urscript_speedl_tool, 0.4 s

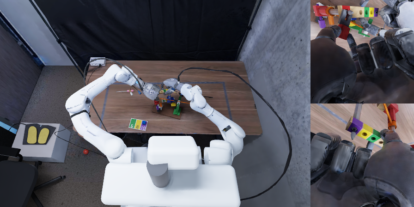R 33 1075 686, -29 96 0, 14 4 -99, 19, tips -49 -151 237, -47 -179 238, -25 -147 137, -3 -149 133, 15 -155 126. L -29 1054 635, 25 81 53, 93 -5 -36, 14, tips -67 155 224, -68 178 226, -35 153 129, -16 156 127, 5 164 120. Camera 1321, -2 88 48, 100 2 0

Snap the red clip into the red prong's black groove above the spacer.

speedl(in_tool([0.000, 0.000, 0.000, 0.00, 0.00, 0.00]), a=5) # right
rq_move(255) # right
set_thumb([0.000, 0.000, 0.000]) # right
set_index([0.000, 0.000, 0.000]) # right
set_middle([0.000, 0.000, 0.000]) # right
set_ring([0.000, 0.000, 0.000]) # right
set_little([0.000, 0.000, 0.000]) # right
speedl(in_tool([0.008, 0.000, 0.002, 0.00, 0.00, 0.00]), a=5) # left
rq_move(255) # left
set_thumb([0.000, 0.000, 0.000]) # left
set_index([0.000, 0.000, 0.000]) # left
set_middle([0.000, 0.000, 0.000]) # left
set_ring([0.000, 0.000, 0.000]) # left
set_little([0.000, 0.000, 0.000]) # left
